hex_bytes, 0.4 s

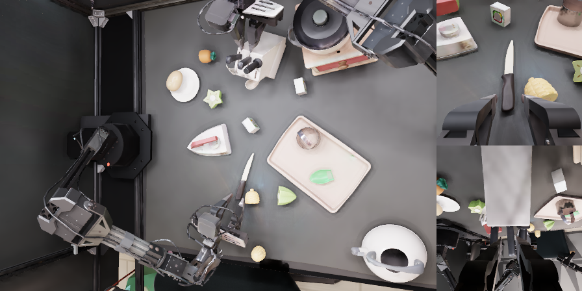R -268 752 217, -28 67 -69, 92 -1 -39, 19. L -346 884 -150, 24 58 78, 96 -3 -28, 28. Camera 915, -41 91 -1, 91 41 0

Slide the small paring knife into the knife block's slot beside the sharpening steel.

800800800800800800AB77FA7F98757ED7FB80E848
